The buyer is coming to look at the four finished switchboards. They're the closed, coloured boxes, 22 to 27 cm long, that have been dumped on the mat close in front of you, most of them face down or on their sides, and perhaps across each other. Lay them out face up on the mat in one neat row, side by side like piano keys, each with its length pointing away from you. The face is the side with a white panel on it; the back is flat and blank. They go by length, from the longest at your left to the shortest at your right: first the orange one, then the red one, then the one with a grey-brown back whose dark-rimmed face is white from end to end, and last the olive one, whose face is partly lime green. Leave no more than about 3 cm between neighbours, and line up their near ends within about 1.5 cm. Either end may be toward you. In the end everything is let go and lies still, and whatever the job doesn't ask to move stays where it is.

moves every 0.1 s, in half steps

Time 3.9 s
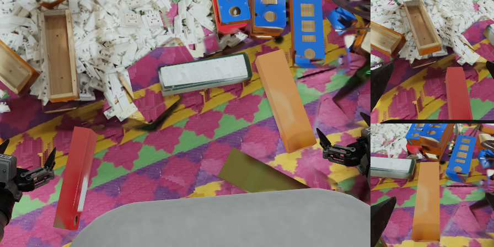C578 R583744307472557577594499534102e620651176 L419743295516556581598497483101e417660154

L508512487498500500477
L515526473496500502477
L523540458492500501482
L525546453490500501494
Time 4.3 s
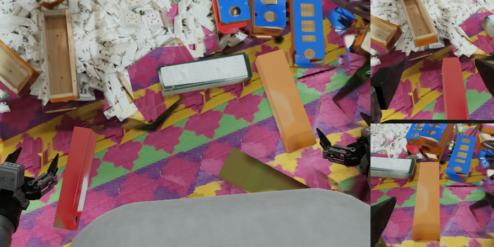C578 R583744307472557577594499534102e620651176 L423748290515559579598498483081e419658152

L526548451484500502500
L526548449479498504500
L527546457477500504500
L531548459475500503500
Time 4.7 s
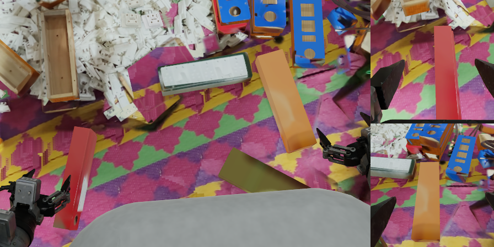C578 R583744307472557577594499534102e620651176 L427759279513571569599498484081e420657151

L521538472477500506500
L518530482477500504500
L513522491477500506500
L510516497477500506500
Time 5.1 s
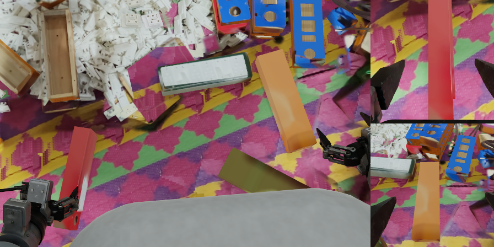C578 R583744307472557577594499534102e620651176 L430766274509583554599499485081e419661154

L510514501477502504500
L508516503477502504500e468528539
L508516505481500504500e446516548
L510518503483502504500
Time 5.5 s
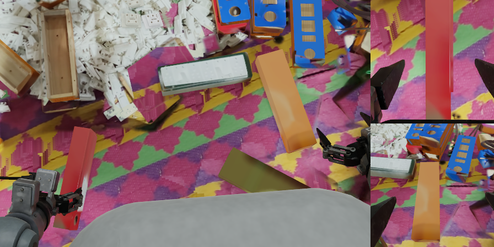C578 R583744307472557577594499534102e620651176 L431770274507591541599499486081e411665162

L508512501492502503500
L502514498494504503500
L505518494492500499500e464496532
L498514500494500501500e462496536
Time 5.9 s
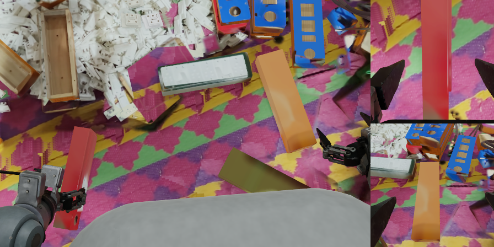C578 R583744307472557577594499534102e620651176 L431772274506593536599500485081e400663171

L500516500
L502516500
L500516500e475494527
L500510500e464488532
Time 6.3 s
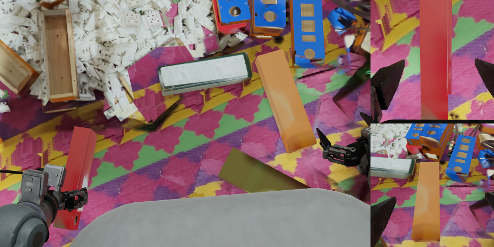C578 R583744307472557577594499534102e620651176 L432775274506593535599499486081e396663175

L498506500
L502504498
hold
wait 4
L498510502
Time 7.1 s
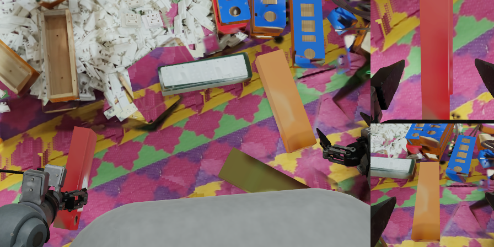C578 R583744307472557577594499534102e620651176 L432775274506594535599500485081e394662177

L498520504
L500524502e478500532
L500524502e472496539
L496524502
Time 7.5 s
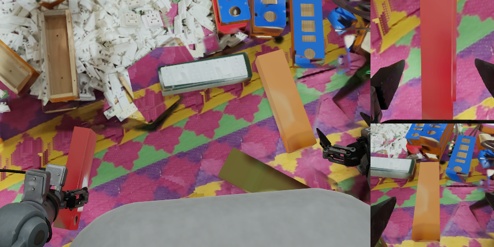C578 R583744307472557577594499534102e620651176 L431780275505593535599500485080e391662182

L500524500
L502524502e489506527
L502524502e484502532
L498514502
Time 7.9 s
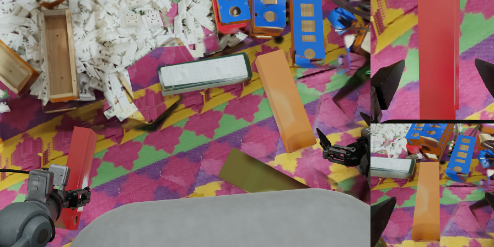C578 R583744307472557577594499534102e620651176 L431784275506593535599500485080e389663186

L500512500
L500512502e489502523
L502514502e487500527
L498514502
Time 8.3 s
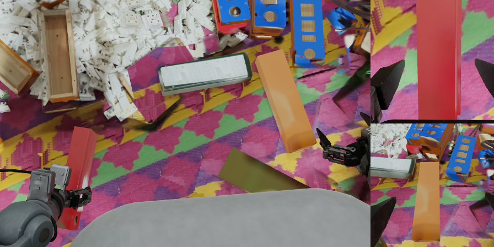C578 R583744307472557577594499534102e620651176 L431787276505594535599500485080e387663189

L500516500
L500516502
L502510500e492500519
Le490496519
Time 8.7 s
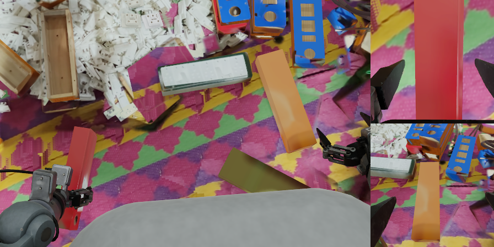C578 R583744307472557577594499534102e620651176 L432789276506593535599499486080e387664191

hold
hold
hold
hold
L500500500498500502460
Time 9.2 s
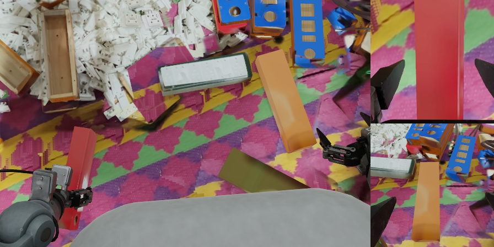C578 R583744307472557577594499534102e620651176 L431789276505594535599500485076e387664192

L500500500498500502460
L504498504500500500460
L502498500500500500460
L500498500500500500460
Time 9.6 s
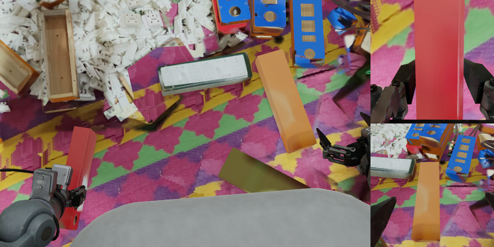C578 R583744307472557577594499534102e620651176 L431789276505594534599500485048e387664192

L502500500500500500460
L502500500500500500460
R478500496 L500486500
R457500491498500502500 L500474500
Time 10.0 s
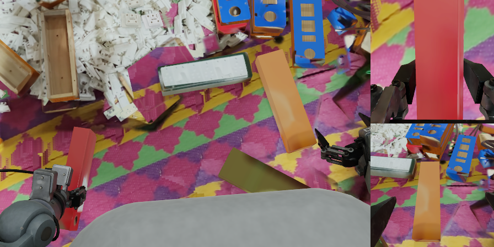C578 R582744307473557578594498534102e620651176 L431789276505594534599500485047e386664192

R435500489496500504500 L502466504
R427498490496500504500 L503464508e476472513
R425496488495500506500 L503466506e476470517
R427496488493500505500 L505464507502502498490
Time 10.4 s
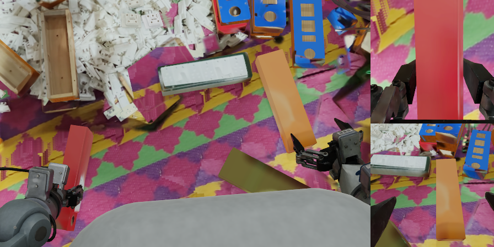C578 R569744304472559575594502534102e617654175 L431783276504594534599501486047e383659194

R425496488491500505500 L511460505
R421494489493500507500 L508458505
R446494494495500506500 L505470507e482474514
R448498494493500505500 L511474505500500496490e482474518
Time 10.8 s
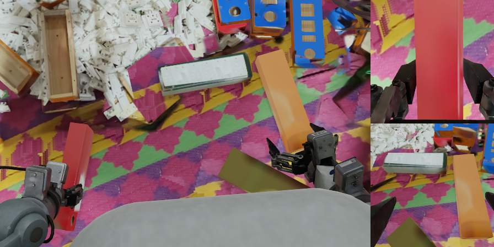C578 R555745301470563571594507533102e614659175 L433776275506594534599499486047e379653196

R437498491491500505500 L518470504501502492490
R423496487489500509500 L523464507501502492490
R448494494493500505500 L515476506
R448494496491500505500 L517476506501500494490
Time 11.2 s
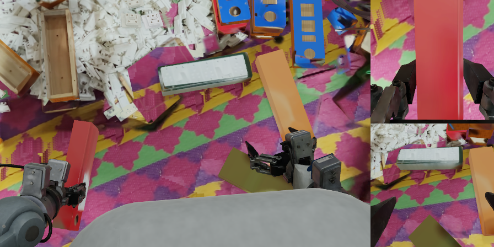C578 R544745299468567566594513532102e610664175 L436771275510594533599494485047e377650197

R437498489487502509500 L520474504501498492490
R421494489487502511500 L523468507501500490490e486474517
R448496494491500507500e496524520 L517478506501500492490e488480519
R446492496489500509500e501526528 L519482506501500490490
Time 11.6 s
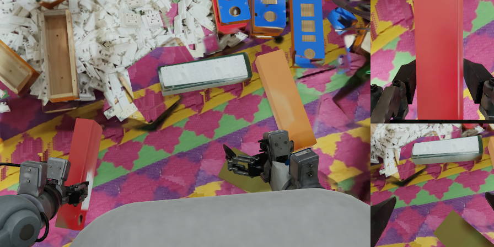C578 R532745296465572560593521529102e605671177 L439766276515593533598489486047e375646200

R439498491483500508500 L530482503500500484490
R434492493485500510500 L526482505500500486490
R438494495483502512500e482540532 L521482508500500484490
R435498491476502513500e513540566 L527482507500500480490
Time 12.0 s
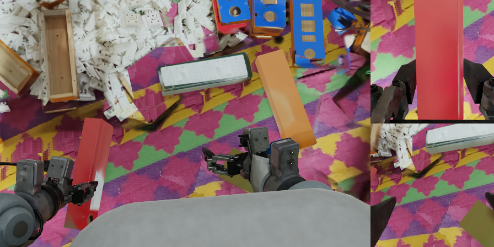C578 R519745294459577549591533524102e602679184 L446763276527591532596476486047e373643201

R428496492476500513500 L519486506500498480490
R428496492476498513500 L516490504498498478490
R429500490476498513500e514538590 L511492505498498478490
R432502495476500513500 L507492507498498478490
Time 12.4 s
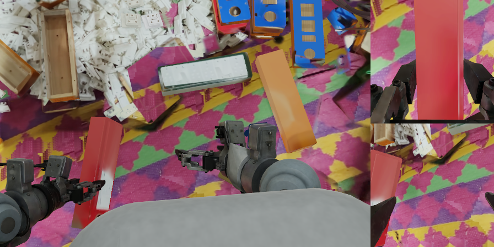C578 R506745291452580536588545517102e605686199 L450761276540586531592462488047e372639202

R430502492476500513500 L506494505498498478490
R430502492476502513500e475536564 L506494505498498478490
R430504492477500511500e473532559 L506494505498498478490
R432506493479500510500 L505494507498498478490
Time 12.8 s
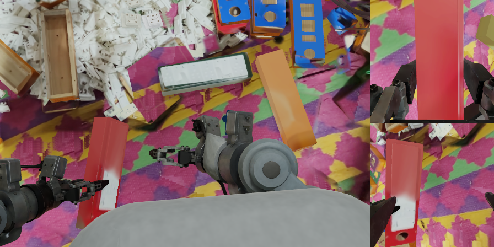C578 R492745289444580521583556506102e599693210 L453760275554579530584447489047e372638202

R430506492481500510500 L507494509498498478490
R431508488483500508500e472522551 L509492509500498478490
R431512490487502507500e485516561 L509492505498498480490
R435516491489500505500 L510494503498496480490
